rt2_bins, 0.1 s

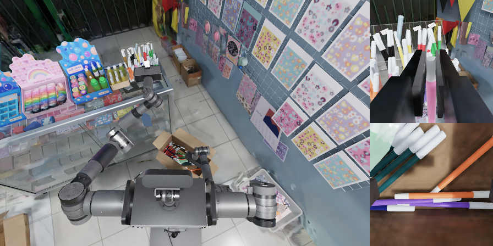R 392 -144 -498, -1 1 -100, -56 -83 0, 80. L 772 167 250, 96 13 -25, 14 -99 1, 6. Camera -100 -39 1101, 48 -2 -88, 1 -100 2

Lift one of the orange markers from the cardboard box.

0 126 128 126 128 129 129 25 136 137 138 128 129 125 241
